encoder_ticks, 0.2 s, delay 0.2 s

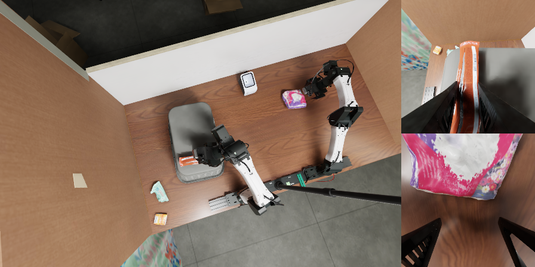R joints -17 154 149 -84 -9 -114, 492 -389 52, 6 13 -99, 99 9 7, 92. L joints 16 90 104 -87 -42 -63, 261 439 328, 4 70 -71, 100 -9 -2, 33. Camera 183 463 1190, 21 -7 -97, -29 -96 0
1858,3800,3744,1089,1949,755,92,2227,3074,3236,1054,1567,1330,33

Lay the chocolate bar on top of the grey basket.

1857,3812,3759,1084,1943,753,93,2227,3074,3236,1053,1567,1330,29
